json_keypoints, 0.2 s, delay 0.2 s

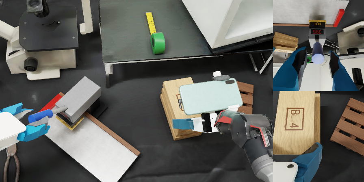R 349 -262 123, 53 3 -85, 7 -100 1, 96. L 377 166 204, 54 -51 -67, 69 72 0, 40. Camera 3 5 918, 50 -12 -85, -15 -99 6
{"right": {"points": [285.4, -265.5, 223.9, 345.3, -203.5, 122.2, 353.5, -319.6, 122.8]}, "left": {"points": [312.5, 227.5, 285.0, 397.6, 187.5, 204.6, 356.0, 144.4, 204.4]}}

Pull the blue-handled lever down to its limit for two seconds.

{"right": {"points": [293.2, -273.9, 209.2, 356.7, -221.3, 109.9, 364.4, -315.9, 110.1]}, "left": {"points": [312.8, 227.4, 285.4, 398.5, 188.2, 205.0, 355.6, 143.5, 204.8]}}
